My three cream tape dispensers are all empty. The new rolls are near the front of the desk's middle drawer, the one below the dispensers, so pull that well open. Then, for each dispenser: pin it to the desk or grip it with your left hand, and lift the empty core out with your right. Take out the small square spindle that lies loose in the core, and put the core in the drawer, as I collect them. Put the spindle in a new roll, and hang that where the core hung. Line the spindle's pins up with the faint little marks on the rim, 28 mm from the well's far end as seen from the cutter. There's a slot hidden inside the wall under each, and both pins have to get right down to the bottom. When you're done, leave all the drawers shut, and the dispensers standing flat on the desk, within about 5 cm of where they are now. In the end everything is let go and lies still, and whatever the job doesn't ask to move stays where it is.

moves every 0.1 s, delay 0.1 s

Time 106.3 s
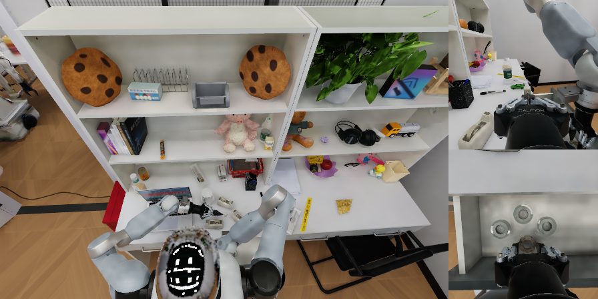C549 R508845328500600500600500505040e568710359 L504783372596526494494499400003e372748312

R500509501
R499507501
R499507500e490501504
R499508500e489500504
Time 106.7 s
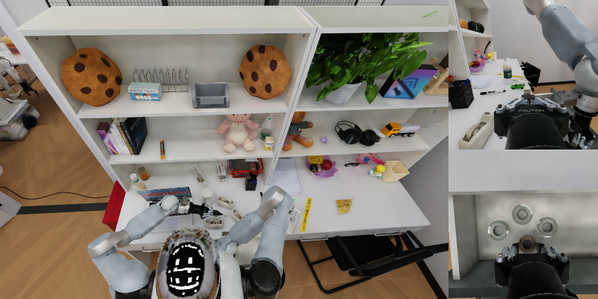C549 R508849328500600499600500505040e567712359 L504783372596526494494499400003e372748312

R501507502
R501504503501500500517
R499502500500500500517
R499501500500500500515
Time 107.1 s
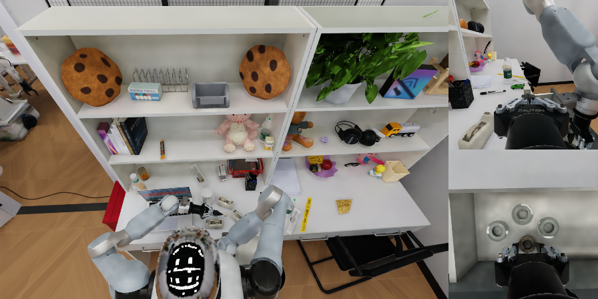C549 R508851328500600500600500505046e564712360 L504783372596526494494499400003e372748312

R499501500500500500506
hold
hold
hold
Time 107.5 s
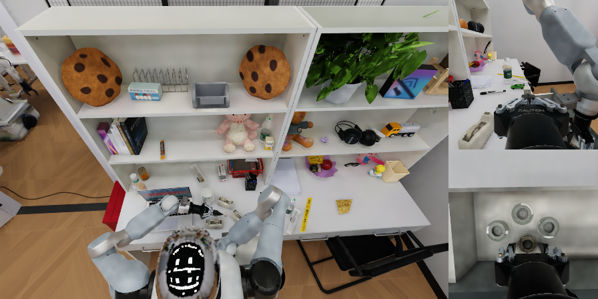C549 R508851328500600500600500505056e564712360 L504783372596526494494499400003e372748312

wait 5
R500489500
R500478500
R508471509500500500511
R516471517500500500511
R519482519501500500508
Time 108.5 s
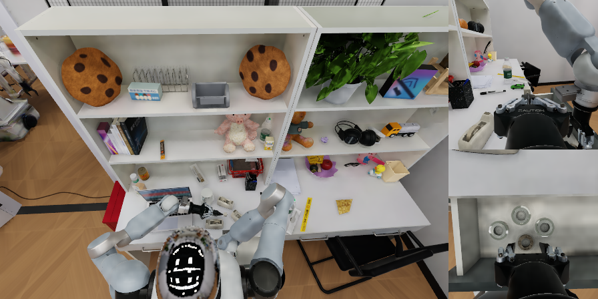C549 R510843330501600499600500505062e567706360 L504783372596526494494499400003e372748312

R516493513
R514499508e516495492
R511499508e514497493
R508499508
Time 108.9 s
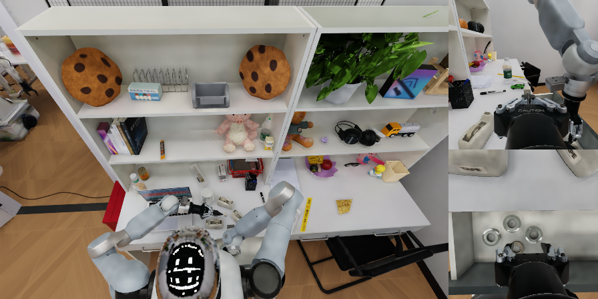C549 R516840335500600500600500505067e574700357 L504783372596526494494499400003e372748312

R506499507
R506499508
R507500506
R507499507
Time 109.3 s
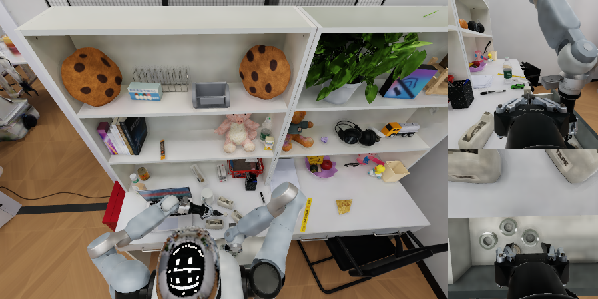C549 R518840337500600500600500505067e576699356 L504783372596526494494499400003e372748312

R507499505
R504500504
R502500501
hold
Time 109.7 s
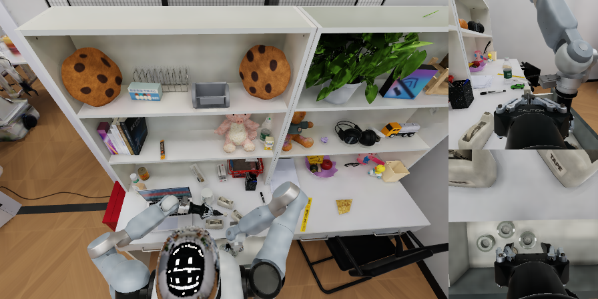C549 R519840339500600500600500505067e577698355 L504783372596526494494499400003e372748312

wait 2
R502509499
R502518499
R503523498
R501523499
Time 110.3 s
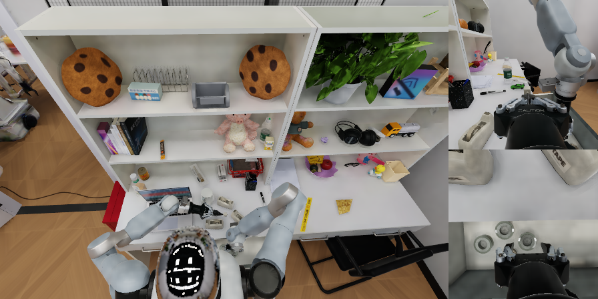C549 R520844339500600500600500506067e577701356 L504783372596526494494499400003e372748312

R501519499
R501514500
R501507500500500500460
R500503500500500500460
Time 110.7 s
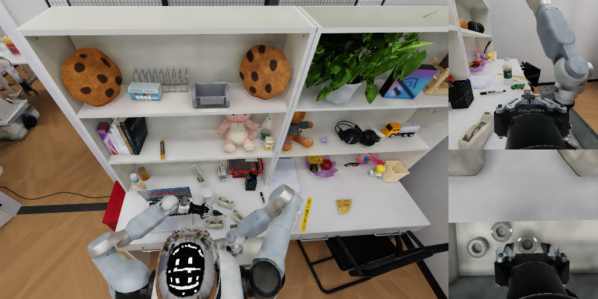C549 R520851339500600500600500505062e575706356 L504783372596526494494499400003e372748312

R500501499499500500460e496498502
R500501499499500500460
R500501500500500500460
R501501500500500500460
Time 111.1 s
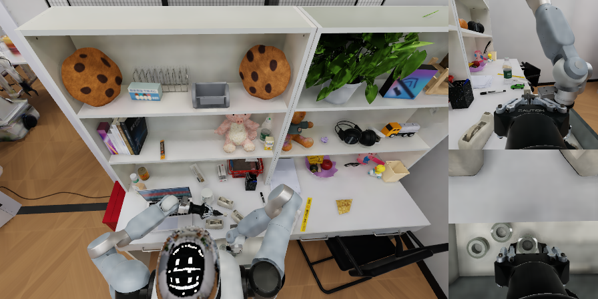C549 R520851339500600500600500505049e574705357 L504783372596526494494499400003e372748312

R501483500500500501490
R502465500500500503490
R502457500501500510490
R504459500502499516490
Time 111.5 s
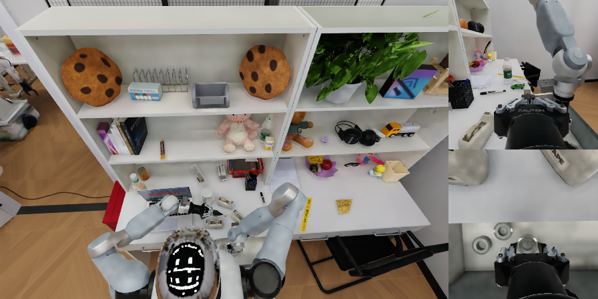C549 R520843340496600500600504506049e580698353 L504783372596526494494499400003e372748312

R508460499502500518490
R507460500502500518490
R507461501502501518490
R507462503503501518490e547485427
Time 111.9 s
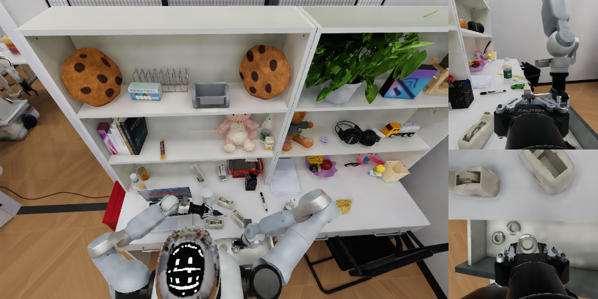C549 R522827340470595502595530508049e601685335 L504783372596526494494499400003e372748312

R505464507503501518490e540494427
R502464511502501519490
R502465520503501518490
R503467526503501518490
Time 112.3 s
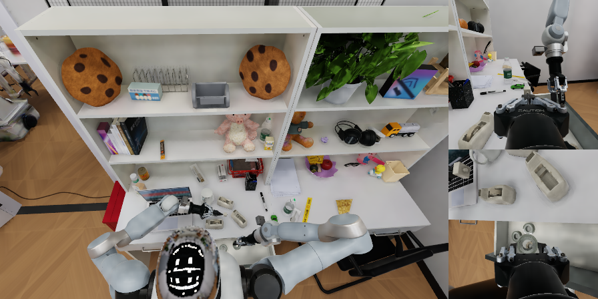C549 R522812342445584503584554509049e616683310 L504783372596526494494499400003e372748312

R500469530503501518490
R501471534503501517490
R499471535504500517490
R499472535503500517490e493493524
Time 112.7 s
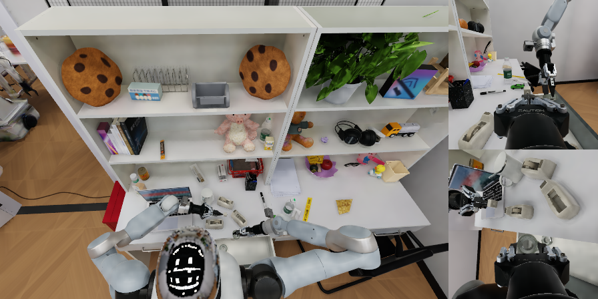C549 R521798353425566505566574511049e619684302 L504783372596526494494499400003e372748312

R499473534503500518490e490493531
R499474534503500517490
R498476532502500517490
R495475532503500517490
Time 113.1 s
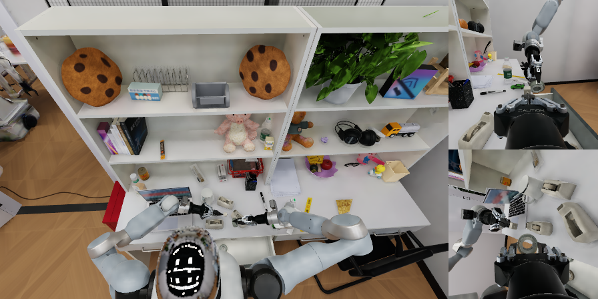C549 R519786365410543506543589514049e616683311 L504783372596526494494499400003e372748312

R493487521502500511490
R491497509501500505490
R489499503501500503490
R491498503501500503490
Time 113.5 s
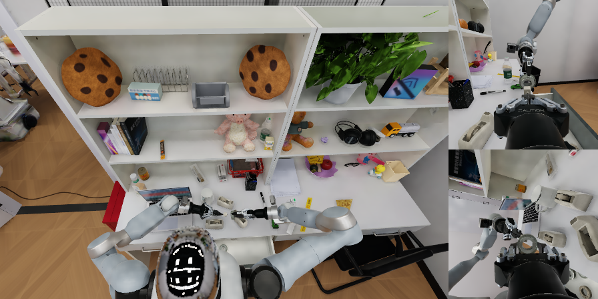C549 R515781372405530507531594515049e612686319 L504783372596526494494499400003e372748312

R492497503500499503490
R492498503500500503490
R492498503
R493499502501500502490
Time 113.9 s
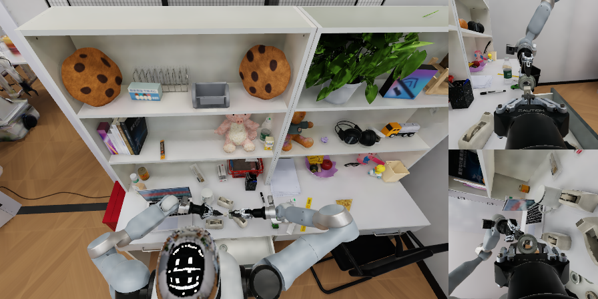C549 R513781373404526506527595515049e611687322 L504783372596526494494499400003e372748312

R495498502
R498499501
R499499502
R499498501
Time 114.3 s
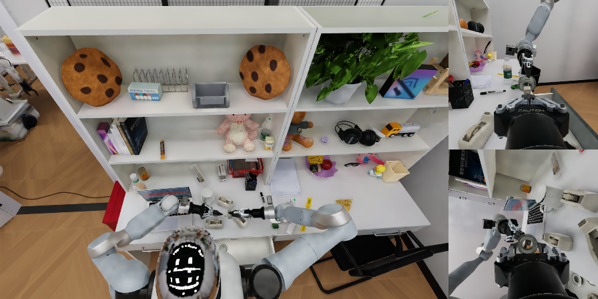C549 R511781373403525506526595516049e610688323 L504783372596526494494499400003e372748312

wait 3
R496501501500501501490
R494502501501502501490
R493504498
R494503498
R497504498
